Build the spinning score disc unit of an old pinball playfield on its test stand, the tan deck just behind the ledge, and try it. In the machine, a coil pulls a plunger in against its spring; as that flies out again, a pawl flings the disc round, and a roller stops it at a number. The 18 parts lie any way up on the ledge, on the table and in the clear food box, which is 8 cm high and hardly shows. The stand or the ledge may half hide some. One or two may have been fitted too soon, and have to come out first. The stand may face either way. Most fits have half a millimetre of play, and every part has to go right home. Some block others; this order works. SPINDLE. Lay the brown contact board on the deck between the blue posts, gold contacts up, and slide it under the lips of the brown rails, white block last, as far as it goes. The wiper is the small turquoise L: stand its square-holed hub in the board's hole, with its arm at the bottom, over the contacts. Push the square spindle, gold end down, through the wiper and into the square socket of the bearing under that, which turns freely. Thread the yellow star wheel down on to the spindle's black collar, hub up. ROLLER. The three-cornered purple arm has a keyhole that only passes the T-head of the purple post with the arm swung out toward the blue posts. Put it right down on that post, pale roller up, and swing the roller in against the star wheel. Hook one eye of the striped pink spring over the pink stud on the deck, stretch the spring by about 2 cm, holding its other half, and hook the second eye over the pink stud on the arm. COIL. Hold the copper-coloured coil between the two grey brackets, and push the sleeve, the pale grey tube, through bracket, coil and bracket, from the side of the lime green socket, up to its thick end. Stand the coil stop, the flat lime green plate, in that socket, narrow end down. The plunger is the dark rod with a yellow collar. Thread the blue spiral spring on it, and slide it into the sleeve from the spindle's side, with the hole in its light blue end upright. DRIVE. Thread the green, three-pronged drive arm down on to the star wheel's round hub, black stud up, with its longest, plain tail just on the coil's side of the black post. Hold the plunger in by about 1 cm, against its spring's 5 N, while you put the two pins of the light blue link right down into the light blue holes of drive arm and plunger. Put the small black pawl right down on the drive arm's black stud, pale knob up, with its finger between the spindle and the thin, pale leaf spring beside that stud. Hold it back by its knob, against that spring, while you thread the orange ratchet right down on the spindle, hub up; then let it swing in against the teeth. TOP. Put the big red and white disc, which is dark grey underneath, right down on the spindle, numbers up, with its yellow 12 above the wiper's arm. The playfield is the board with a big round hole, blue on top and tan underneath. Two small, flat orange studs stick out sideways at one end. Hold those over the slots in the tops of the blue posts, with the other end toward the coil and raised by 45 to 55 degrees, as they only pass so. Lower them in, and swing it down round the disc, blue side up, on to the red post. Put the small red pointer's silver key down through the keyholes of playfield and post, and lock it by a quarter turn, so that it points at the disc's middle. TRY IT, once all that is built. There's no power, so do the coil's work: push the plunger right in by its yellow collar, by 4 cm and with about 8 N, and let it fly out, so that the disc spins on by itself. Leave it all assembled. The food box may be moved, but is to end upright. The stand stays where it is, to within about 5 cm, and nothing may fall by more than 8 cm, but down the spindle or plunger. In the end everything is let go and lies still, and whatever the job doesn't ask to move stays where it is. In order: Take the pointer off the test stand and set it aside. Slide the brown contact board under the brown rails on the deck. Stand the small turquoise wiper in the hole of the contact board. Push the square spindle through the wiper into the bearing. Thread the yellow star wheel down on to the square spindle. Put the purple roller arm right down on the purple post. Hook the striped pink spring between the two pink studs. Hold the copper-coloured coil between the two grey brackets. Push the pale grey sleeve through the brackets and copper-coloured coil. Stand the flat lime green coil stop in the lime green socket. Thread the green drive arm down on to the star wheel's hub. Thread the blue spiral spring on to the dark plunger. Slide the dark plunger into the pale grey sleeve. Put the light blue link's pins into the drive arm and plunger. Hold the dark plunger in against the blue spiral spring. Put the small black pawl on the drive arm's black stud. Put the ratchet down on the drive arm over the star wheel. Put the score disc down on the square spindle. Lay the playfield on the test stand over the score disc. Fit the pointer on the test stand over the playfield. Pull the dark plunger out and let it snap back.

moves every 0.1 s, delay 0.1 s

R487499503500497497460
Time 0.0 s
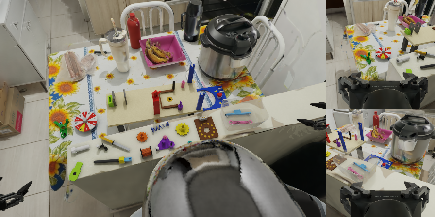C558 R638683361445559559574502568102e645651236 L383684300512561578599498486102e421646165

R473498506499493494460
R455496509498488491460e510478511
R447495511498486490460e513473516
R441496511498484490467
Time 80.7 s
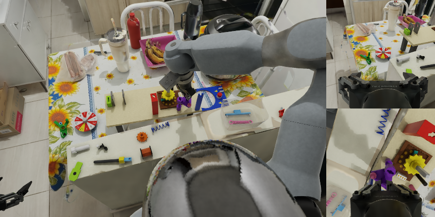C558 R529694385518597515436500577013e585578336 L383684300512561578599498486102e421646165

hold
hold
hold
hold
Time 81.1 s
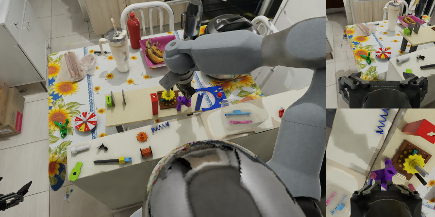C558 R529694385518597516436500577013e584578336 L383684300512561578599498486102e421646165

hold
R500502500
R500505500
R500507500
R500505500
R500504500e493496499
R500504500e492495499
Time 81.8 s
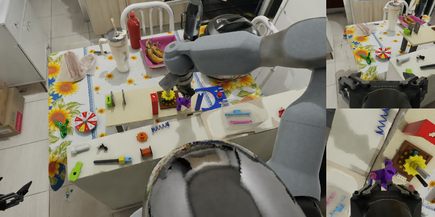C558 R529696385518597515436500577013e584578337 L383684300512561578599498486102e421646165

R501503500
R501503500
R500504499
R500506499
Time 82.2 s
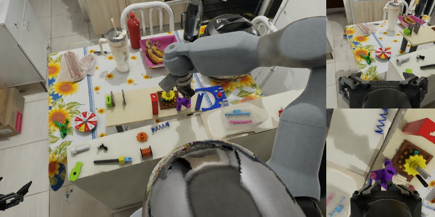C558 R529697385519597516437499577013e582577336 L383684300512561578599498486102e421646165

R500507499
R500507499
R500507499e493499501
R500506499e493498500
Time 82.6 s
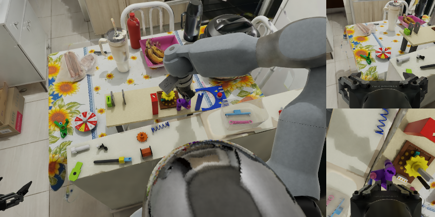C558 R529700385518597515437500577013e581578337 L383684300512561578599498486102e421646165

R500504500
R500505499
R500506499
R500506499
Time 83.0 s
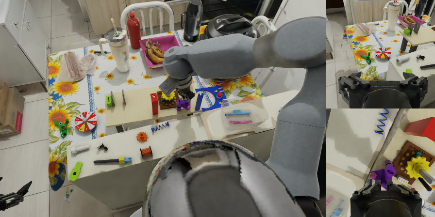C558 R529701385518597516436500577013e580578337 L383684300512561578599498486102e421646165

R500505499
R500506499
R501507499
R501506499
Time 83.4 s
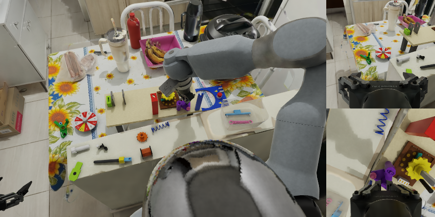C558 R529703385518597516436500577013e580579338 L383684300512561578599498486102e421646165

R500503499e495498500
R500501500e494497499
hold
hold
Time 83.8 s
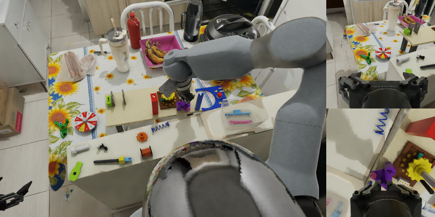C558 R529704385519597516436500577013e579578338 L383684300512561578599498486102e421646165

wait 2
R499500502500492499490
R499500504500484499490
R498500504500482500490
R498500504500482501490
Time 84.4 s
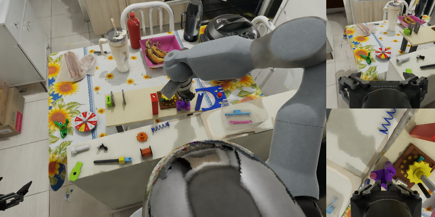C558 R528704387517597519424500565013e579578337 L383684300512561578599498486102e421646165

R498500504500482501490e513503499
R498500504500482500490e513504500
R497500504500482500490
R497500504500482500490
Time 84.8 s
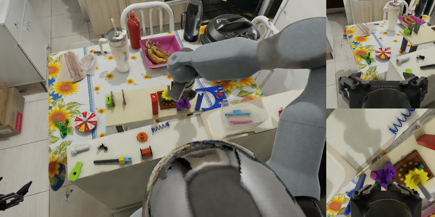C558 R527704389511597523409500542013e583578337 L383684300512561578599498486102e421646165

R497500503500482501490
R497500503500482501490
R496500503500482500490
R496500503500482500490
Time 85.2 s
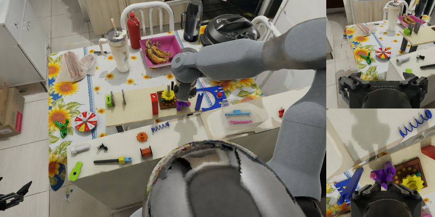C558 R525704390504597525401500516013e586578336 L383684300512561578599498486102e421646165

R496500502500482500490
R496500502500483501490
R498500501499490501521e509505500
R500500500499498500521e506504501
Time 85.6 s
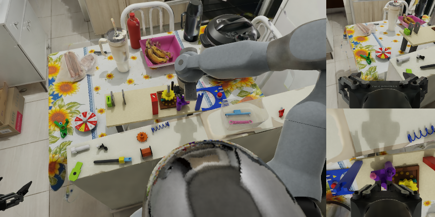C558 R524704391499597525400500495014e588578335 L383684300512561578599498486102e421646165

R500500500500500500518
R499499500500500500506
hold
hold
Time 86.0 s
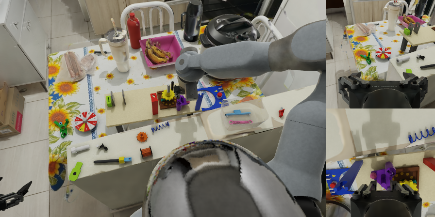C558 R524704391498597525400500494032e589579336 L383684300512561578599498486102e421646165

hold
R500493499
R500487497
R500474494
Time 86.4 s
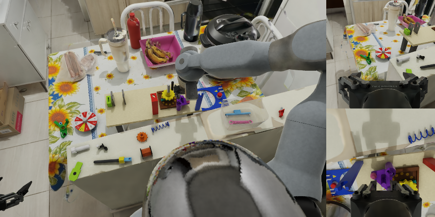C558 R524702391499597524400500494032e589578335 L383684300512561578599498486102e421646165

R501465490
R502468503500506501493
R504477515499512502493
R518478523498520501494
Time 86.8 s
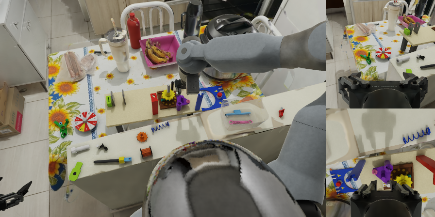C558 R525691389499597523400499500029e592574330 L383684300512561578599498486102e421646165

R529475523497525501500
R539480515498527501500e517501493
R546486505498527501500e525503490
R547495493497526501500
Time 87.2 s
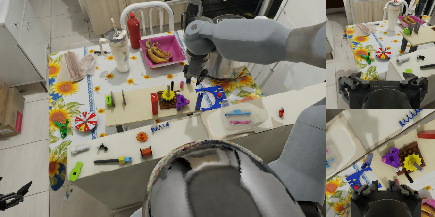C558 R539683395506598517408499538025e596573328 L383684300512561578599498486102e421646165

R546498489498526500500
R545504482498527499500
R543507478499526499500
R541512474499526499500
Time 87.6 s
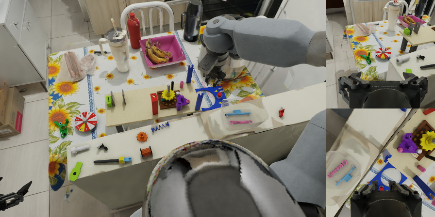C558 R555684391511599512426500567025e604573324 L383684300512561578599498486102e421646165

R539514472499526498500
R536518470499526498500
R533520469499526498500
R530523468500526497500
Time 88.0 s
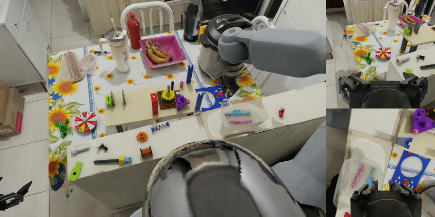C558 R571689381517598506456502590025e612574319 L383684300512561578599498486102e421646165

R527525467500525497500
R519524470500521497500
R514522474500518497500e498497499
R508517481500512498500e484485501
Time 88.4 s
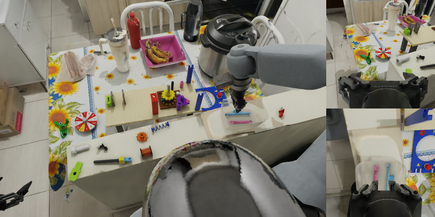C558 R581700369522598500492502600025e616576316 L383684300512561578599498486102e421646165

R509510488500507497500
R505504495501503498500
R502501498e493494500
R501500499e495495500
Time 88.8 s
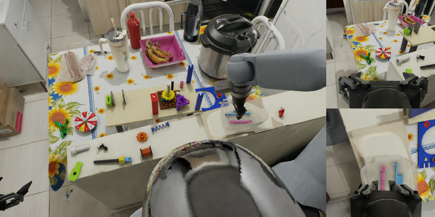C558 R583703366524597499499502600025e613573317 L383684300512561578599498486102e421646165

hold
hold
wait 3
R504514500
R507528500500501499500
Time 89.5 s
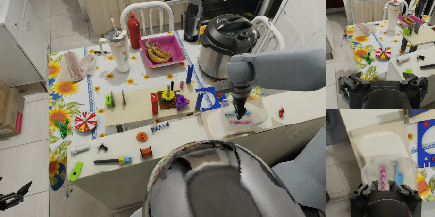C558 R583704367524597500498500600025e611573318 L383684300512561578599498486102e421646165

R508529497e489505516
R507520498e484498512
R506513501
R505513500
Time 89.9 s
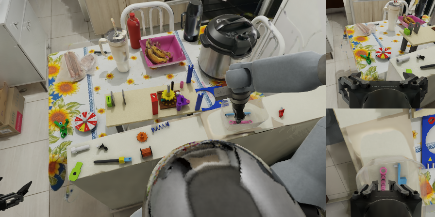C558 R585713366525597499499501600025e607574322 L383684300512561578599498486102e421646165

R503510500499500500495e484495507
R503506500499501500495e478490505
R505501502500500499476
R503500501501500499478
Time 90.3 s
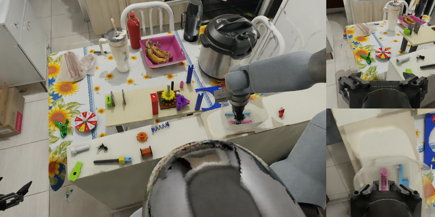C558 R586716366525597498500502600018e603573324 L383684300512561578599498486102e421646165

R501500501501500500487
R500500500500500500488
R500500500500500500488
R500500501500500500488
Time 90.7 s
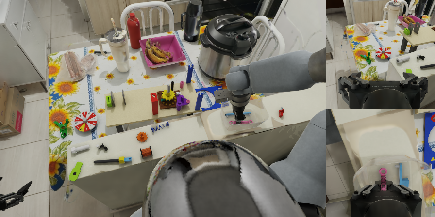C558 R586715366525597499499502600012e602571323 L383684300512561578599498486102e421646165

R500494501
R500489501
R500474501e480475485
R501463500e474467478
R503472502
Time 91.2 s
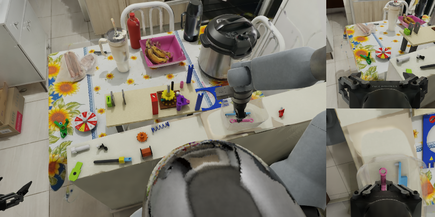C558 R586709366524597498499502600012e600568320 L383684300512561578599498486102e421646165

R502491501
R500500498
R499501498
R499501498
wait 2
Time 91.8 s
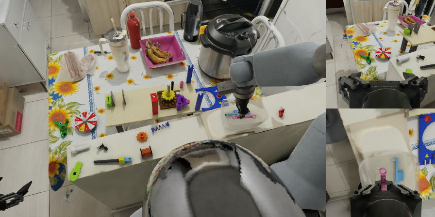C558 R586704366525597499499501600012e596563316 L383684300512561578599498486102e421646165

hold
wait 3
R497493500503495502490 L511499505501506502460
R494485500506490505490 L522498509502511504460
R488477498506482506490e507481464 L536497515503517505460e485480504
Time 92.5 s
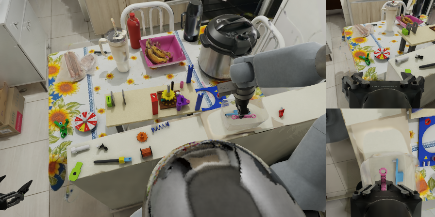C558 R585703366523597502494499600012e597561314 L385684301515561578598500481084e419646166

R483474496505477506490e507482462 L544496517504521507460e481478507
R479474495505475505490 L547496518505523507464
R476477494504475504490 L547495518506523507475
R474480493503475503490 L546496518508522506489
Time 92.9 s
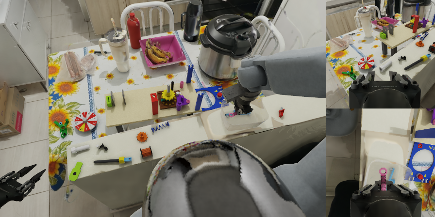C558 R577692365511598516458490590012e602555299 L404682310534558574586513451028e411641170

R473482494504475503490 L547495519509522506500
R472484495504475502490 L547495518509521506500
R470486495504474501490 L547494518510521506500
R469487495504474501490e514504488 L547495518511521505500
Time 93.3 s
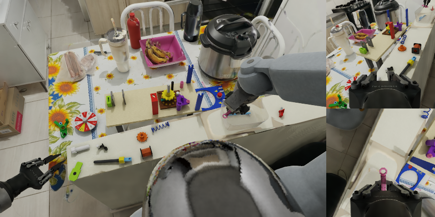C558 R565686363501597523428485568012e605554291 L422679318551552569566528430026e401641178

R470488494504474501490e516506490 L546495518512521505500
R469489494504474500490 L546495518513520505500
R469490495504474500490 L545495518513520504500
R469491495504474499490 L546495517513520503500
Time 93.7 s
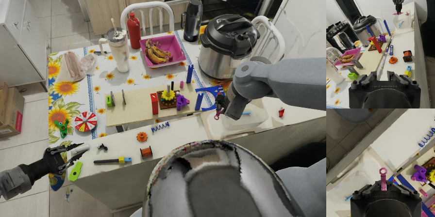C558 R555682360493596526410482540012e608554288 L438678325564545562544544422026e392640188

R469492495504475499490 L544495518514518503500
R469492494504474499490e511508505 L537496515513515502500
R469494494504474499490e513510509 L531497512510513501500
R468495494504474499490 L520499509507509501500
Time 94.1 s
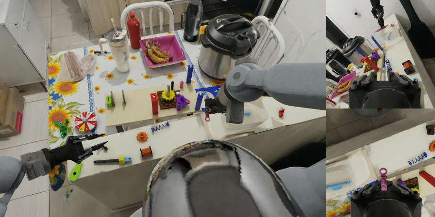C558 R543679358485595528401483504012e610556289 L455675332577537552523560424026e382637203

R469495494504474499490 L513499506505505501500
R469495495504474499490 L505500503502502501500
R469496495504475499490 L502500501
R469496496504475499490e505511520
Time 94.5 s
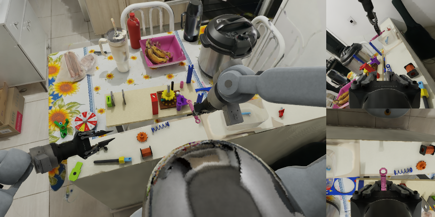C558 R529677354476594525409487461012e611559295 L460675334580536549517565426026e379634209

R469496496504474499490e505512522
R467496496504474500490
R468497496504475500490
R468497496503475501490
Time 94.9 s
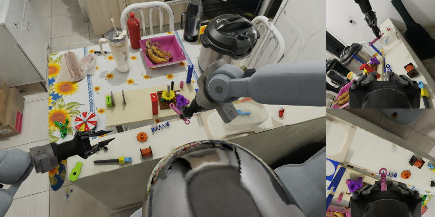C558 R518677352470593521426491433012e611562302 L460675335580536549516565426026e379634209

R468498497503475501490
R468498498503475501490e487503519
R468498497503475502490e482498516
R470499498504475502490
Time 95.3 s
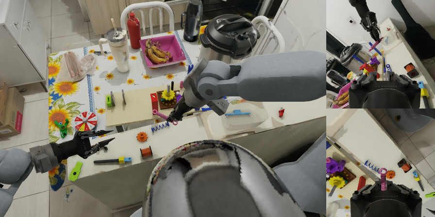C558 R504676348462592510461494408012e607565312 L460675335580536549516565426026e379634209

R469500498504475503490
R467501497503475504490e477499517
R466501497502475504490e471495515
R469502499503475504490
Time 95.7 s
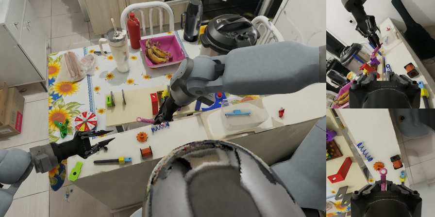C558 R491677345456590498498497400012e599567319 L460675335580536549516565426026e379634210

R468503499502475506490
R467504498501476507490
R467506498501476508490
R472507499499480507490
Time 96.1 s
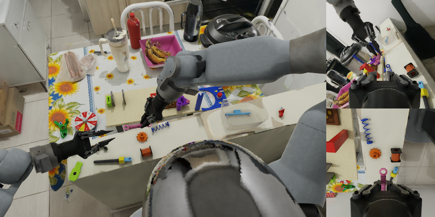C558 R479679342451585483535501406012e590570328 L460675335580536549516565426026e379634210

R478507500498484506490
R485505502498489505490
R490504502497493503490
R495502503499497501490
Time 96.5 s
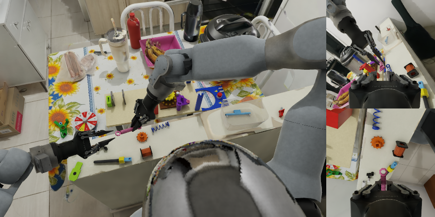C558 R473682341450581470551499414012e584576334 L460675335580536549516565426026e379634210

R497500504
R499498503
R499498503
R499498503
R499498503
R499499502
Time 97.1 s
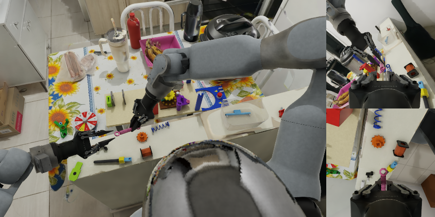C558 R472682341451581470551499414012e583577335 L460675335580536549516565426026e379634210

hold
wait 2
L511504506501501499500
L522509512
L521511508
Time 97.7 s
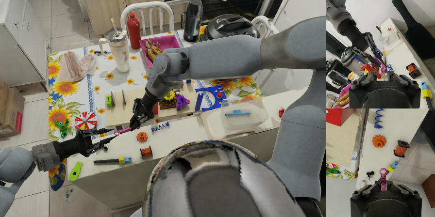C558 R472682342450581470551499414012e583576335 L463676338580534549517566427026e377633213

L515508503499502500500
L511506503
L510506504
L506506503
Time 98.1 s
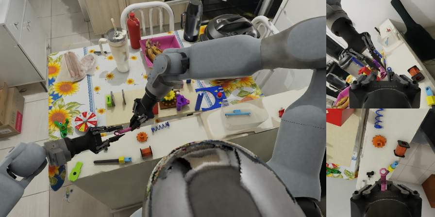C558 R472682342450581470551500414012e583576335 L468678340581535548515566426026e375631220

L504504501
L502503500499500500475
L501502499500500500475
L500501499500499500484
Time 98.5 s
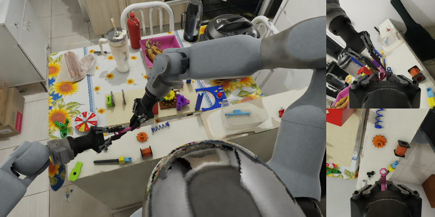C558 R472682342450581470551500414012e583576335 L469679341581535547515566426015e375630222

L500501499500499500486
L500501499500500499486
L500501499500500499486
hold
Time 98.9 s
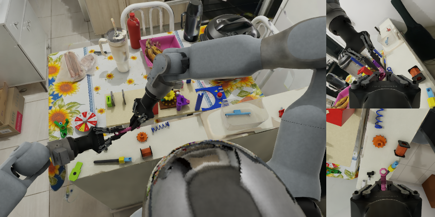C558 R472682342450581470551500414012e583576335 L469679340581534548516566426015e375630222

hold
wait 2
R500500500499500500514
R500500500499500500513
R500500500500500500511
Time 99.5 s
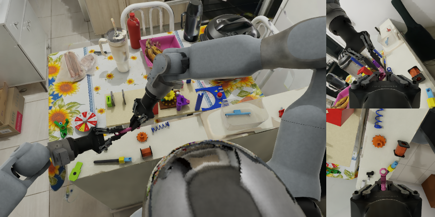C558 R472682342450581470551499414017e583576335 L470679340581534548516566426015e375630222

hold
hold
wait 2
R503496502
R505491503
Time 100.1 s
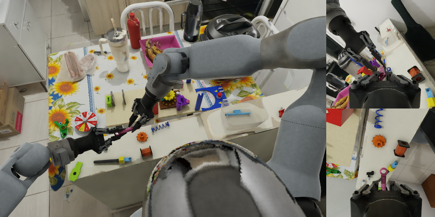C558 R472681341450581469551499414024e584576335 L470679340581535548516565426015e375630222

R510484507
R513480510
R516475513
R517472514
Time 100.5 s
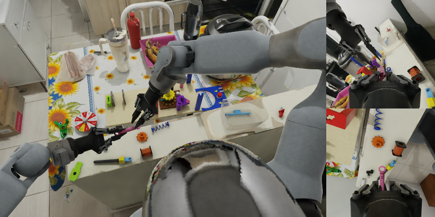C558 R476675343451581469552499415024e587574333 L470679340581534548516565426015e375630222

R520483512501504498500 L506500502505504502490
R522495508501506496500 L511500503510507504490
R530502503501508494500 L518501503515510505490
R535502503502510492500 L522502503518513505490
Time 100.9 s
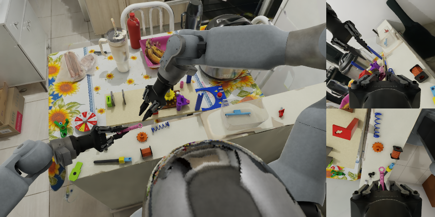C558 R484670347452583473547498412024e593571328 L472679342582533546508574433015e374629226

R533501502502509493500 L524503503520514505490
R527500501501507494500 L522503505520513505490
R519501501501505496500 L522503504520512504490
R513500501501504498500 L523502505521512503490
